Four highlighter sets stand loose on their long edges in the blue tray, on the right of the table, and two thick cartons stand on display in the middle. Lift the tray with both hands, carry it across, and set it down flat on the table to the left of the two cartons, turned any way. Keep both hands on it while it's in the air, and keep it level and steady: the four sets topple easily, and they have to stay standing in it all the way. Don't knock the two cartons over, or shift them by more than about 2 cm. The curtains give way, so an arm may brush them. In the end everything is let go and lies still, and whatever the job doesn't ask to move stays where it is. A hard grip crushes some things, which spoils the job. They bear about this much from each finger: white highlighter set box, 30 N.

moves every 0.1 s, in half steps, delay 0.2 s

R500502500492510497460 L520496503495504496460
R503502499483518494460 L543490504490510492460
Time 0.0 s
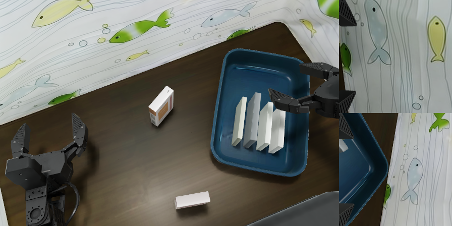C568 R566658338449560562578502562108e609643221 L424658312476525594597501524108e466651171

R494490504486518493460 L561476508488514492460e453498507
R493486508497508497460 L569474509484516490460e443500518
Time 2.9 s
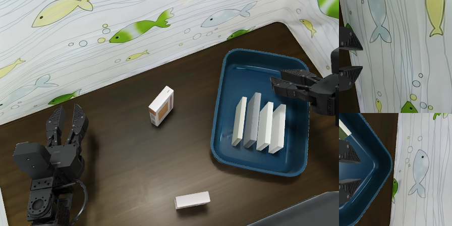C568 R566659338459567561585504553031e640621232 L437655314488537592599496515030e459651173

hold
hold
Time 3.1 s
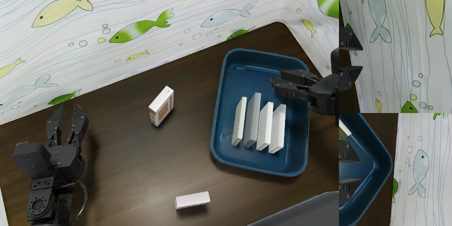C568 R566659338459567561585504553031e640620232 L437655314488537592599496515030e459651173

hold
hold
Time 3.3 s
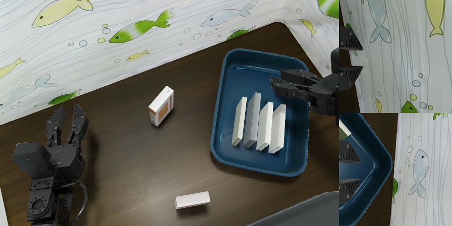C568 R566659338459567561585504553031e641620232 L437655314488537592599496515030e459651173

R503502499490508492500 L519498500495506496500
R503502499480518485500 L538494500490510492500
R496490507481518483500 L554480504488514492500
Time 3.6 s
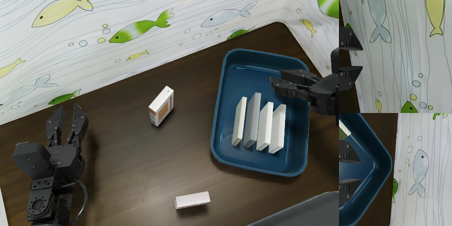C568 R567660337461569560586504551031e640620234 L437656313489538592599496514030e458651174

R494490506482516483500 L564478505486516491500e474508552
R494496506489510490500 L549478506493512496500e474504540
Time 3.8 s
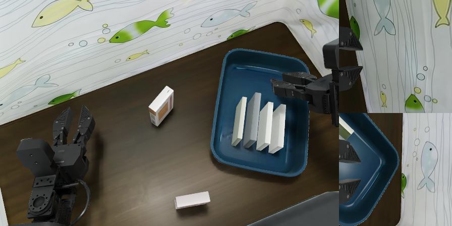C568 R568660336470576557590502544031e641620243 L442656313495543590599493509030e457652177

R496500501487510489500 L545480505492512497500
R499498497484518486500 L564486503484516492500
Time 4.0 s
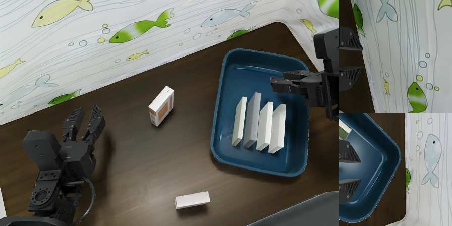C568 R568659337477581554592500539031e642617253 L449655313501548588599490505030e455653181

R498496499489512490500 L548476508491512495500
R497498497487514489500 L535474510497508497500e494502555
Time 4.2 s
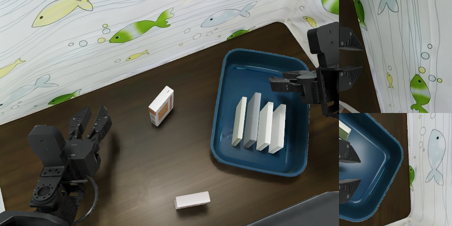C568 R568659337486586550595497531031e643612261 L457655313508554583599487499030e455654188

R501498496484522486500e504402582 L539488505491508497500e475496548
R503496497484522484500e499370589 L530488506491506497500
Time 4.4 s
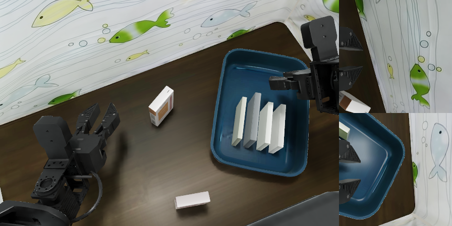C568 R568659336490588547596496528031e643607266 L460653313511555583599486496030e455655194

R511496493484522484500 L516488508494504500500
R512494496486522487500 L525492507490506499500
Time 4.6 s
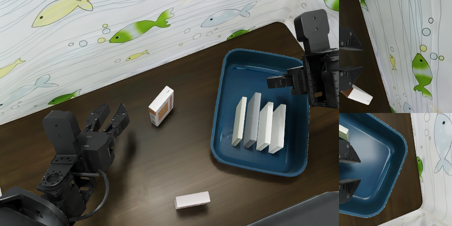C568 R568659336497591542598494520031e643598274 L465652313515558580598484493030e452654198

R501492498488520492500 L540492505488508498500e456482548
R494494494487518495500e480474540 L550490509485510499500e456476561
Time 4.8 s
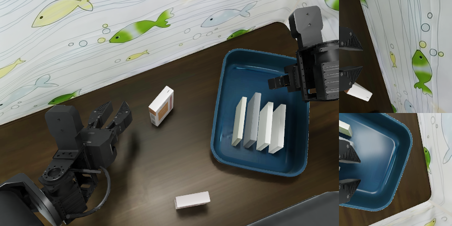C568 R570659334507593535599488512031e642592280 L468651314517560578598483492030e448653202

R503492497490520492500e486442540 L564488509482514498500
R511490499494518494500 L569488513481514500500
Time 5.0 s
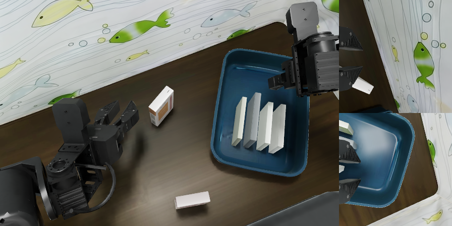C568 R570660333512595529599486505031e639594283 L472650314519564575598482490030e444651207

R511490498493518496500 L570490511480512504500e430444567
R510490501495512496500 L557492507484510503500e440448551
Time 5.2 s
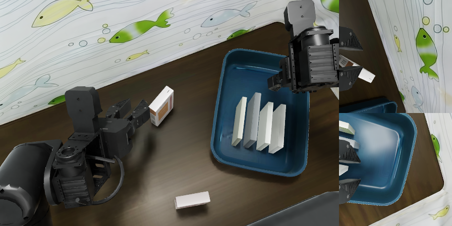C568 R571660332516596525599484499031e638590286 L479648314524568569597480487030e439647214

R508492501496510499500 L552496507485508507500
R510496495496512501500 L565494508483508507500
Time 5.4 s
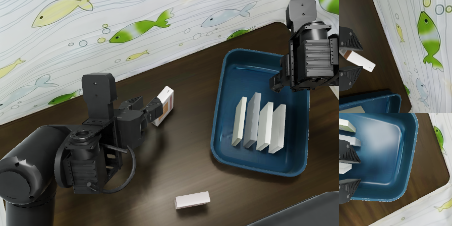C568 R572659331519596520598482494030e637586288 L486647315526573563597479485030e433643220

R510498495497510501500 L561492508485508506500e483450568
R513498492497508501500 L556498509485508507500e483442568
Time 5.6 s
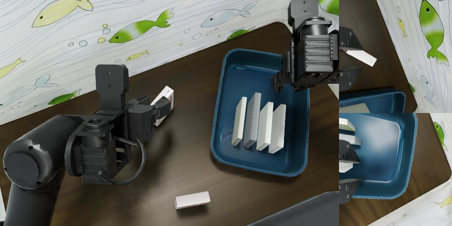C568 R573659330520596518598482491030e637584288 L491647316526578558597480484030e430638226

R515500486495510502500 L560504510481506512500
R510502489496508505500 L556502509484506509500
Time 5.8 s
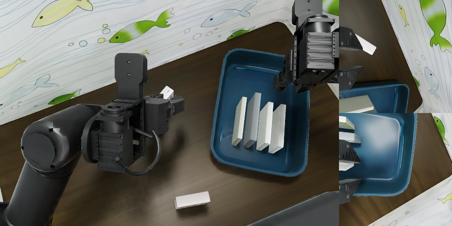C568 R574659330520597516598482487030e638584288 L498647316526581552597480483030e430634234

R515504486497508508500 L552510507487506508500
R524506481497508509500 L557522507486504510500
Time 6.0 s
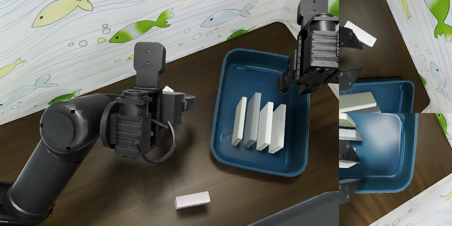C568 R576659329519597514597483484030e639583286 L504648317524586546597482482030e430628241

R525506481497508509500 L558522503486504510500e521450556
R529508478499504515500 L550528502487504506500e519460543
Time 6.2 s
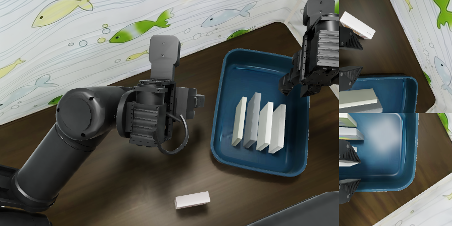C568 R577659327517598512597486481030e641581284 L509649318522588541597484482030e432624246

R532510475502502520500 L541532504490504505500
R536510474502502518500 L539532498492502504500
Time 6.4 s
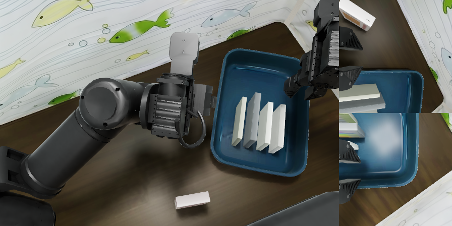C568 R580660326512599511597490479030e644579279 L515652318521591536597485482030e434620251

R531508479502500513500 L532524498493502502500
R522506484501500509500 L522516499e497464520
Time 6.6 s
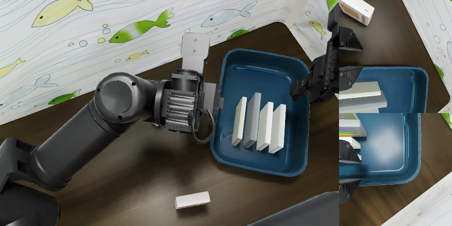C568 R583661324505599512598498478030e648575272 L520656318520593532597486481030e437619254

R517506487501500509500 L515514499e485456518
R515506486503498510500 L506512502499502502500
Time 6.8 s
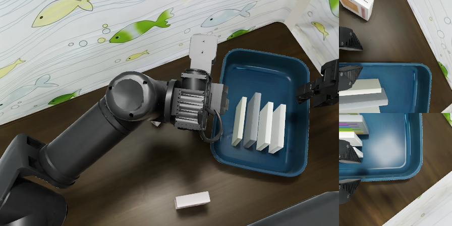C568 R586661322500599513597503478030e650572266 L523658318520593530597485481030e439618256

R515506488501498509500 L511512498
R513506487502498507500 L511510499
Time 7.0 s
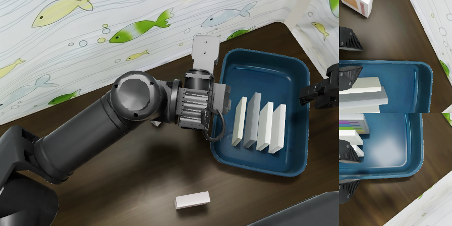C568 R587662321497599514597506478030e651570262 L524659318520593529597485481030e437614257

R511506491502498507500 L511508499498500499500e493464514
R510506489500498506500 L511510498e488456515
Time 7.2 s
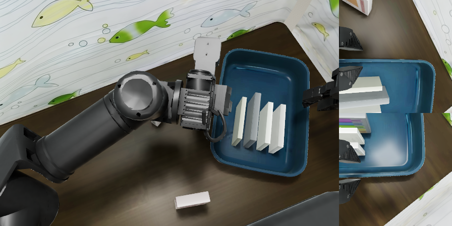C568 R588662320494599515597510479030e652568259 L525661318520594529597485481030e438614258

R511504491502498507500 L501506504
R511504493502498507500 L505506498499502502500
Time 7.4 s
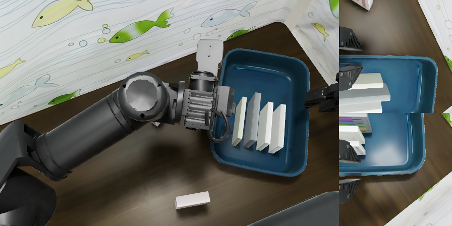C568 R589663319491598516597512479030e652567256 L527662317522594527597483481030e437611259

R506504496 L507502498
R503502499 Le498484506
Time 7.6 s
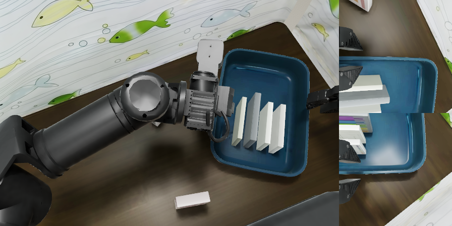C568 R590663319488598516597515480030e652566254 L527663317521594527597484481030e437609260

Le496484505
L497496501
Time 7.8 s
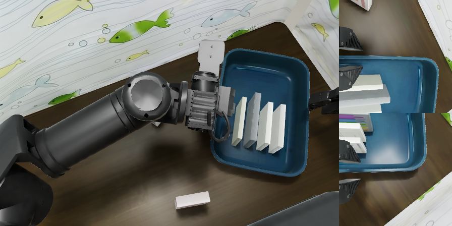C568 R591663318488598516597516480030e653566253 L527663317521594527597484481030e437609260

hold
hold
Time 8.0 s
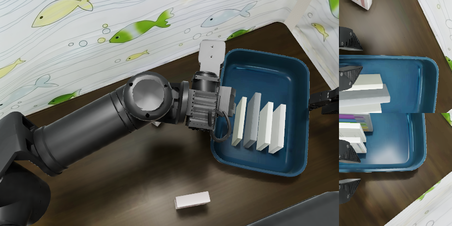C568 R591663318488598516597516480030e653566252 L527663317520594527597484481030e437608260

hold
hold
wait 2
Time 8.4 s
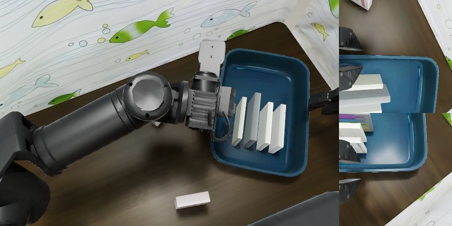C568 R591663318487598516597516480030e653566252 L527663317521594527597484481030e437607260

hold
R494520498 L501520496
R489540494 L502542494
R487548489 L505554491
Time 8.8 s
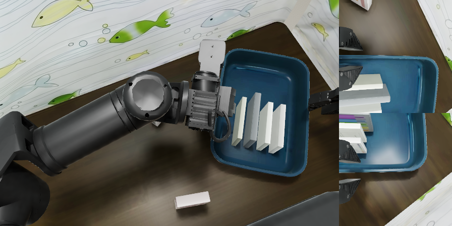C568 R591664319487598517597516480030e653566253 L527663317521594527597484480030e437608260

R488544492 L504546493
R491536495 L506536496e502504501
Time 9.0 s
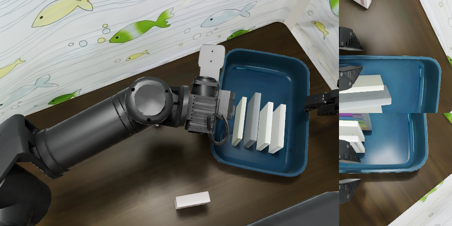C568 R590669318487598517597516480030e652567255 L528669317521594528597485480030e437610259

R498522495 L506522496e501494503
R499518497 L501518498
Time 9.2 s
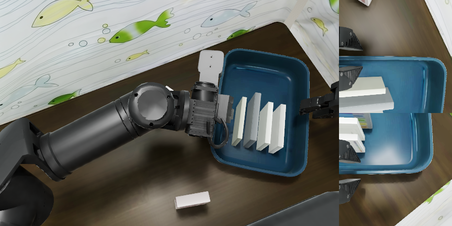C568 R589672318487598517597516481030e652568257 L528672316521594527597484480030e437611259

R498518499 L502518501
R497518497 L503520499
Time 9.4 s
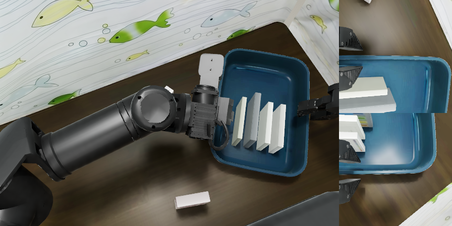C568 R589674318487598517597516481030e652569258 L529674316521594527597484480030e437610259

R499516497 L505518498
R499516497 L505516498
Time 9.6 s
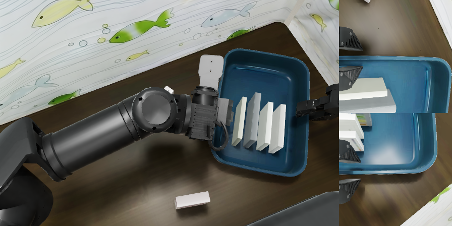C568 R588675318487598517597516481030e652569259 L529675316521594527597485480030e438611259

R499516497 L504516499
R499516497 L503518499
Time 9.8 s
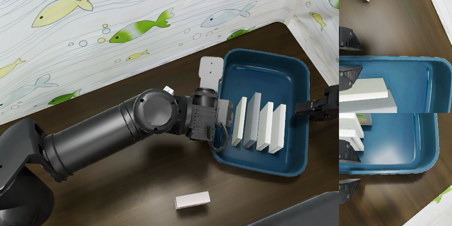C568 R588677318487598517597516481030e652570259 L529676316521594527597485480030e438611259

R498512499 L503514497
R499506497 L503508497
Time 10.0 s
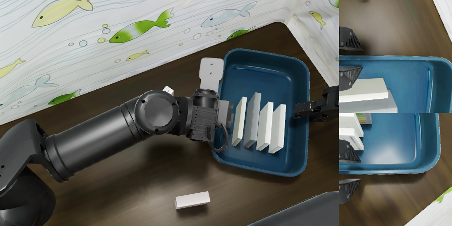C568 R588678318487598517597516481030e652570260 L529678316521594527597485480030e438612259

L503504499
L500504500
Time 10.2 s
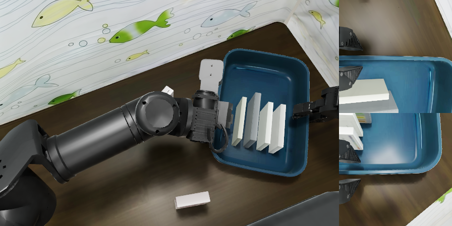C568 R588679318487598517597516481030e651570261 L529679316521594527597485480030e438612259

L500504500
L500504500
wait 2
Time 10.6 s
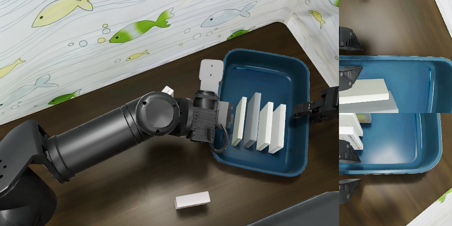C568 R588679318487598517597516480030e651570261 L529679316521594527597485480030e438612259

hold
hold
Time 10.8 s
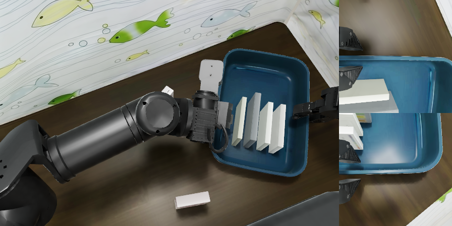C568 R588679318487598516597516480030e651570261 L529679316521594527597484481030e438612259

R500500500500500500469 L500500500500502500470
R500500500500500500469 L500500500500502500470
R500500500500500500478 L500498500500500500479
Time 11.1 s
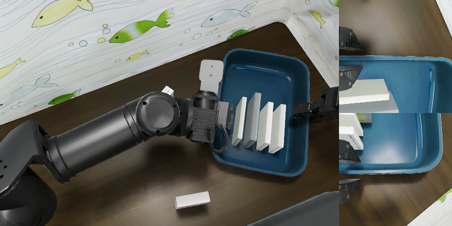C568 R588679318487598516597516480026e651570261 L529679316521594527597484480025e439612259

R502500501501500498494 L497498501500500500495
R501500503501500498494 L497498501500500500495
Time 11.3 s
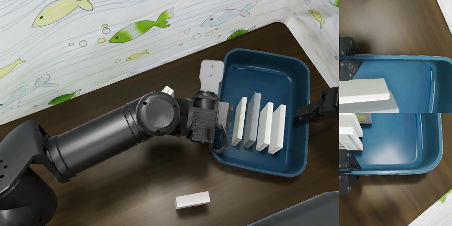C568 R588679318487598516597516480006e651570261 L530679316521594527597484480006e439612259

R501498503500500500494 L499498502500500500495
R501492503 L499490502
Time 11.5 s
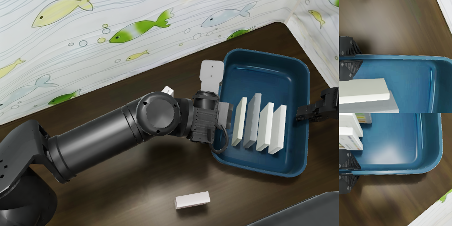C568 R588679318487598516597516480006e651570261 L530679316521594527597484480006e439612259

R501484503 L499482502
R501468503 L499466504
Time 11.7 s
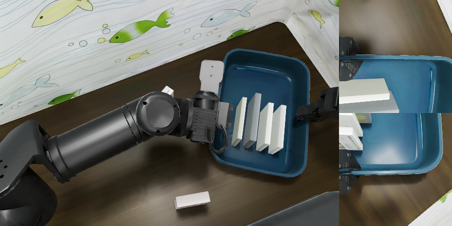C568 R588679318487598516597516480006e651570261 L530679316521594526597484480006e439612259

R501454503 L499452504
R500436506 L498434506
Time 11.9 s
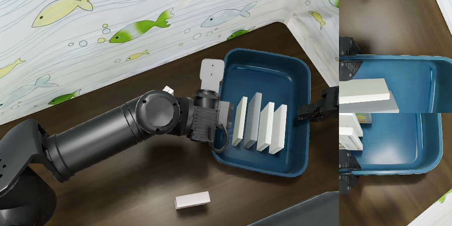C568 R588677317487598516597516480006e652570260 L530677315521594526597484480006e438611259

R502424507 L498422506
R501412509 L499412508
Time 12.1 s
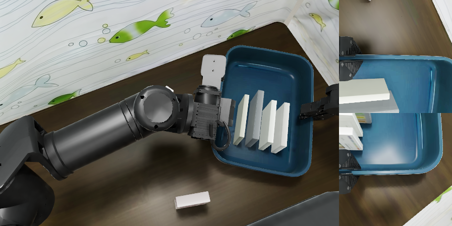C568 R588672317487598515597516480006e652568258 L530672315521594526597484480006e438609260

R502408507 L499408508
R501410509 L499408508e490432516
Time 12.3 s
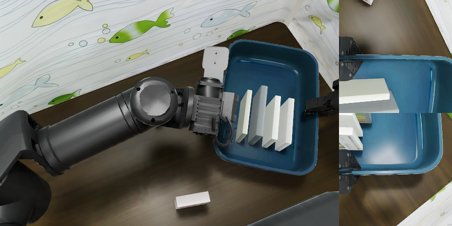C568 R588665317487598515597516480006e652566255 L530664315521594525597484480006e437606261

R501414509e498476480 L497414508e488424515
R499432508e498478487 L497432508
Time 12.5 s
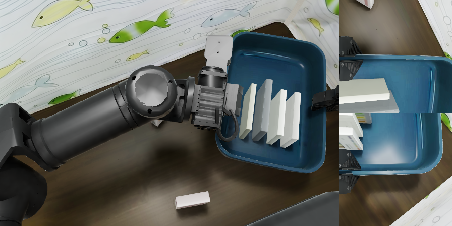C568 R588656317487598515597516480006e653565252 L530656315521594525597484480006e437601263

R501452504 L498450506
R501476503 L499474502e497466503
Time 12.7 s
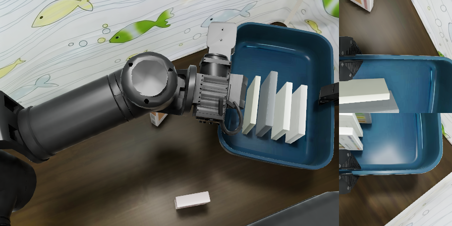C568 R588648317487598516597516480006e652563250 L529648316521594526597484480006e436594264

R502490505 L501488504e496476501
R501496503 L499496502
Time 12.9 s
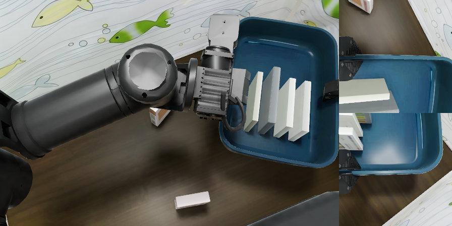C568 R587644318487598516597516480006e652562249 L529644316521594526597484480006e436591264

hold
hold
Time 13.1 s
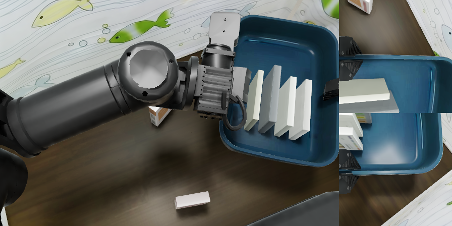C568 R587643318487598516597516480006e652562249 L529643316521594526597484480006e436589265

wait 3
R494500498 L492498497
R487500495 L485500495
R474500489 L472500488
